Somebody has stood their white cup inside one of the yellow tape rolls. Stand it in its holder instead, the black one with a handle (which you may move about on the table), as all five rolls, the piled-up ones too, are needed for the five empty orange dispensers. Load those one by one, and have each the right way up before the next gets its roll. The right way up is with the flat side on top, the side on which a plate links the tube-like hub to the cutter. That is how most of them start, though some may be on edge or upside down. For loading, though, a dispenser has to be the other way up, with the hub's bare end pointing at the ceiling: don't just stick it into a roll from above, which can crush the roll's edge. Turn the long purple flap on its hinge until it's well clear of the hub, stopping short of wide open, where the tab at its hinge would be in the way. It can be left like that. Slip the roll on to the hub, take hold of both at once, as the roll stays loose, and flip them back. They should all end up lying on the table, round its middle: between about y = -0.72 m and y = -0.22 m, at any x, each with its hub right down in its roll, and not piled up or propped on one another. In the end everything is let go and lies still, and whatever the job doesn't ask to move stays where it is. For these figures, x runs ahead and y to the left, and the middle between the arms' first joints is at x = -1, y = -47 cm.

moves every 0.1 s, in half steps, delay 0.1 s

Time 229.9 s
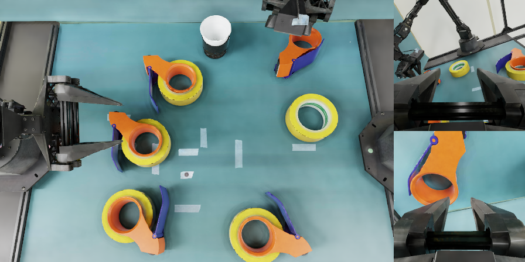C574 R554652361512599503406511534030 L463606283600500497497534406055

R509504495 L504502499
R508502493 L506504498
R508502493 L506504498
R509502495 L504504499
R509502495 L506504498
R509502495 L504504499
R509502495 L504504499
R506502494 L504504499
R505500496 L504504499
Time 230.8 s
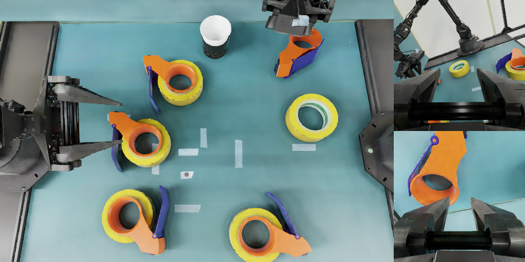C574 R554653360513599503406511534030 L463606283600500497497534406055

R505500496 L505504496
R502500495 L504502499
R503498497
R504498499
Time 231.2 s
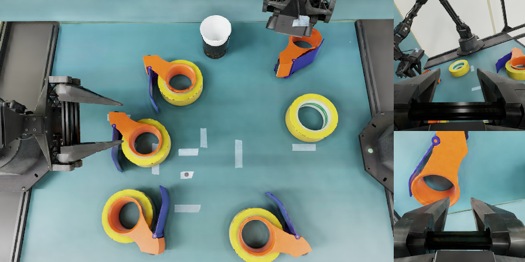C574 R554653360513599502406511533030 L463606283600500497497534406055

R504498499
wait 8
R504518499503496501500
R509542497503494501500
R510550498503496501500
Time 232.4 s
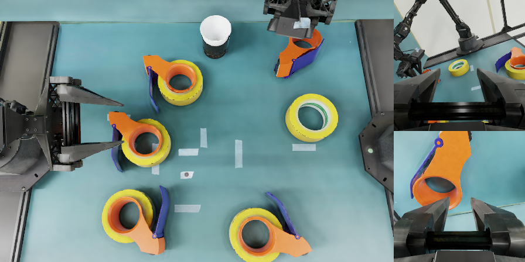C574 R555655359513599502406512532030 L464607283600500497497534406055

R509554501503498501500
R506548500
R506542500
R504528501499500498470
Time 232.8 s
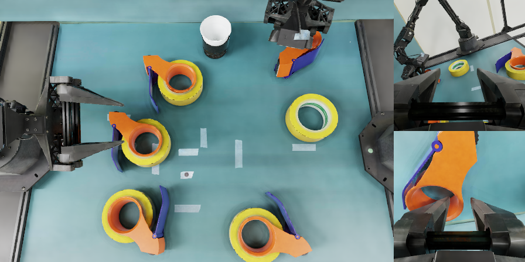C574 R556663359512599504405510531030 L464606283600500497497534406055

R503518501499500498470
R502512499499500498484
R502510499499500498494
R502510499499500498494
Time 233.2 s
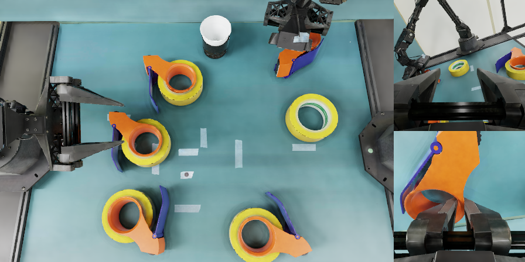C574 R557664359512599504405510531006 L464606283600500497497534406055

R502510499499500498494
R502492499
R502474499
R484454491505502507494
R462434484511500517494
R454434478512500521494
